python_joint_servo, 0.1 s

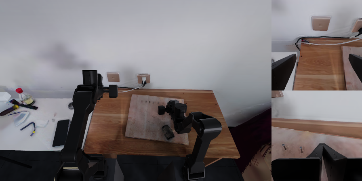R joints 8 109 28 60 1 1, 423 -176 39, 92 11 -37, 12 -99 -1, 0. L joints 1 69 73 -45 1 0, 348 235 276, 75 0 -66, 0 -100 0, 86. Camera -118 47 838, 63 1 -77, 2 -100 0
right.servo_j([0.138, 1.902, 0.485, 1.040, 0.013, 0.010])
right.gripper.move(0.000)
left.servo_j([0.022, 1.211, 1.275, -0.781, 0.014, 0.008])
left.gripper.move(0.086)

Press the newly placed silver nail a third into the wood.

right.servo_j([0.133, 1.876, 0.496, 0.980, 0.001, 0.009])
